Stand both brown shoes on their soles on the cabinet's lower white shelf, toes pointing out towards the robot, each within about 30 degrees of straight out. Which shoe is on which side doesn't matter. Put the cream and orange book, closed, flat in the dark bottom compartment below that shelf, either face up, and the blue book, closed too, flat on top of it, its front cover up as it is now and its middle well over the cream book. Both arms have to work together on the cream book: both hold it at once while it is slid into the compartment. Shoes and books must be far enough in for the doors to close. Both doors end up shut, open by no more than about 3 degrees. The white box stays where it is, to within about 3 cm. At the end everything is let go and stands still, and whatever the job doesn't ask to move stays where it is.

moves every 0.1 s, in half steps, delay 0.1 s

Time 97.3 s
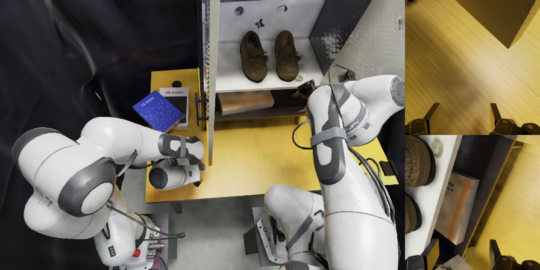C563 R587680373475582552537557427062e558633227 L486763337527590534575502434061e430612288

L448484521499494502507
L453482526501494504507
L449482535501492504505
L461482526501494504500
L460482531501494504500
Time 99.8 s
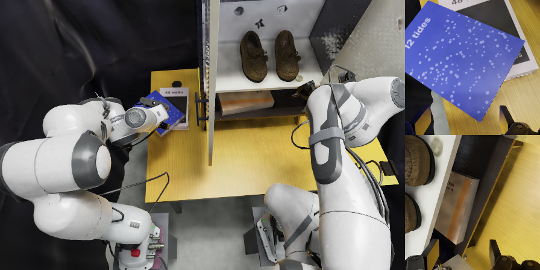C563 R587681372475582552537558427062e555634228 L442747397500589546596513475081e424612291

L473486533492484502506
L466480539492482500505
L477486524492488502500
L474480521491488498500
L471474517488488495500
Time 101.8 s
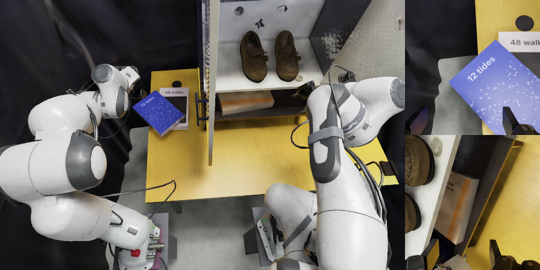C563 R587681372475582552537558427062e554634228 L417726419498591541600502500087e422612290

L533506465490504494500
L533506465491504496500
L533506465491504496500
L527504469493504496500
L518502475495502497500
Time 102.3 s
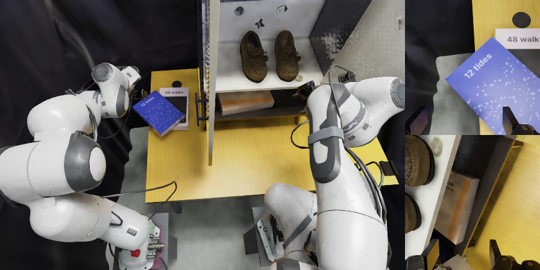C563 R587681372475582552537558427062e554634228 L419726417500592539600501499087e422612289

L508504482
L501504487
L499504494
hold
hold
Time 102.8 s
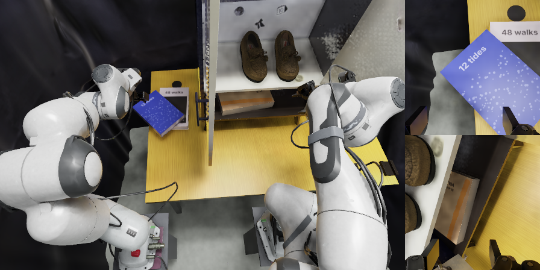C563 R587681372475582552537558427062e554634228 L421726414501593537600499498087e420611287

L499500504
L500500506
L500500506
L500500506
L500500506
L500500506
L500500506
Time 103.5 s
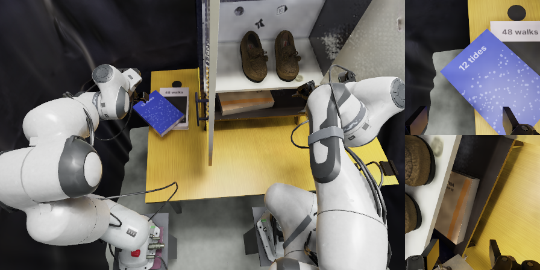C563 R587681372475582552537558427062e554634228 L421726414501593537600500498087e420611287

L500500506
L499500504
L499500504
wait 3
L484526512501502506500
L470552522505504513500
L461568526506504517500
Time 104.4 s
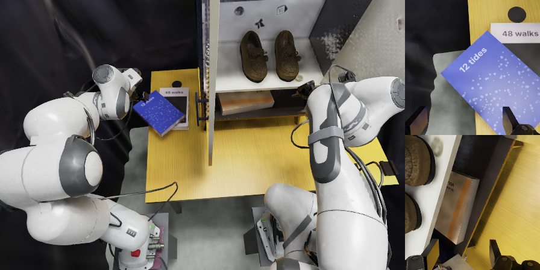C563 R587681372475582552537558427062e554634228 L421727415500592538600501498087e421612288

L450582529505508519500
L443586529504510517500
L441578529504512517500
L433574527501514514500
L426572527499516511500
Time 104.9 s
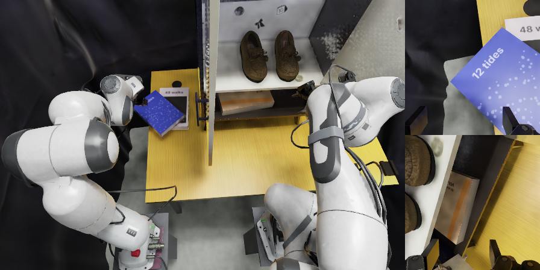C563 R587681372475582552537558427062e554634228 L414740420493591542599511493087e426615301

L428564524496516507500
L422560519489520499500
L418556516485526491500
L435538514487522491500
L438534509484524483500
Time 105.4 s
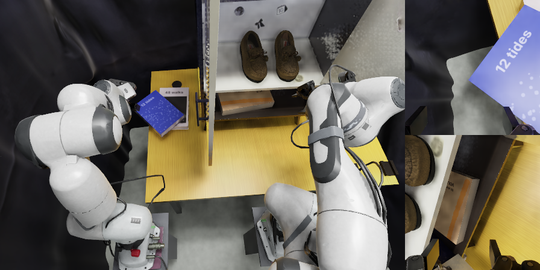C563 R587681372475582552537558427062e554634228 L401752423496592538598512482087e423620313

L446536507480526478500
L465556507485522479500
L478574510492514485500
L494568510498508490500
L510572514499506494500
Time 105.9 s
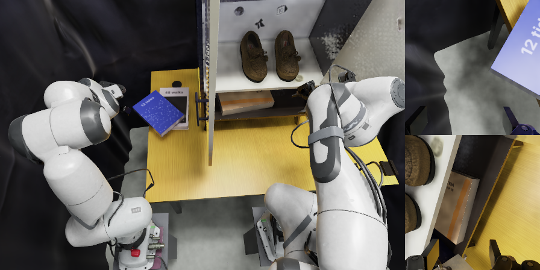C563 R587681372475582552537558427062e554634228 L391761422507595529596502471087e415625320

L510566524
L513544544
L517526560
L520508573
L524500581
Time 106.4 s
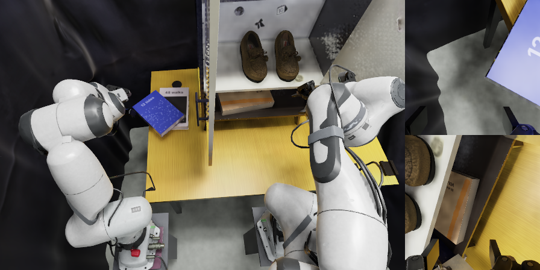C563 R587681372475582552537558427062e554634228 L395772427509596528595500469087e413631328

L526498578
L525500576
L516500556
L507500535
L490494511
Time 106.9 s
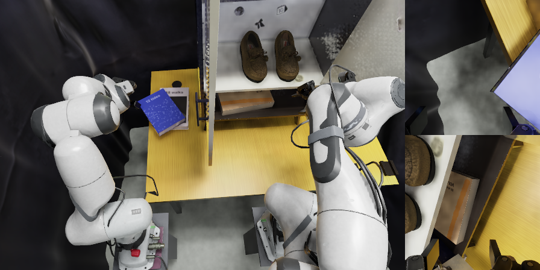C563 R587681372475582552537558427062e554634228 L400771439509595530595501469087e415636333

L478484493
L469454475
L465424459
L495404464500488498500
L527394469501476498500
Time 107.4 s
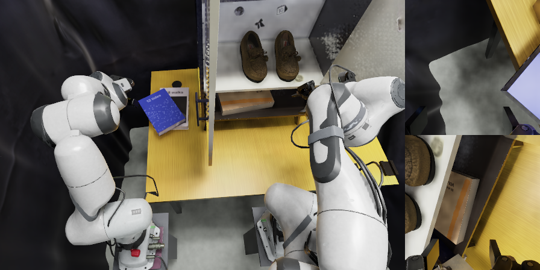C563 R587681372475582552537558427062e554634228 L397768441509595530596501471087e415635333

L559396473501466498500
L579404476501460498500
L581408478501458498500
L575412477501456498500
L545436472500468498500
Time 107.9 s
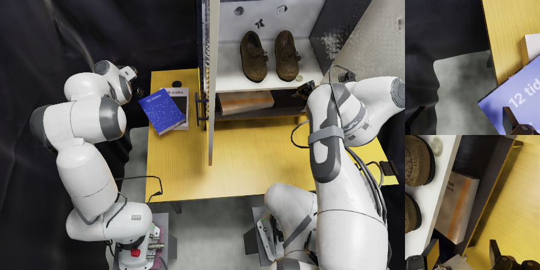C563 R587681372475582552537558427062e554634228 L407751443502594534600501492087e423627325

L519460468500480498500
L498480466498490499500
L487492466498494499500
L488494468
L495492470
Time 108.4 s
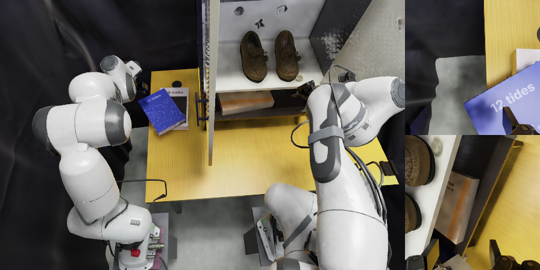C563 R587681372475582552537558427062e554634228 L412746442499594535600500503087e427625321

L498490476
L502490483
L502492491
L501496496
hold
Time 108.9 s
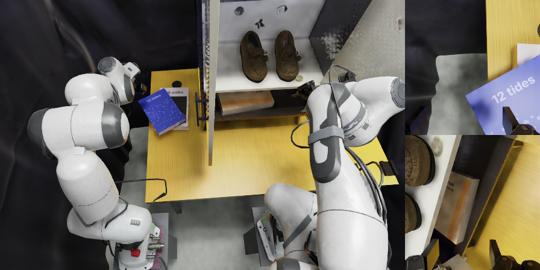C563 R587681372475582552537558427062e554634228 L411744439499594534600499504087e427623318

L500504502
L501504504
L499504504
L499504504
L497504505
L497504505
L497504505
L499504504
L500504506
L500502506
L500502506
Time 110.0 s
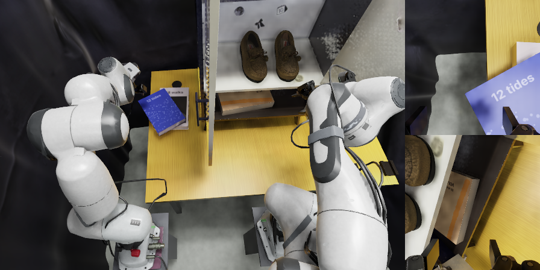C563 R587681372475582552537558427062e554634228 L411745438499594534600499504087e427623318

L500500506
L500498506
L500498506
L499498504
hold
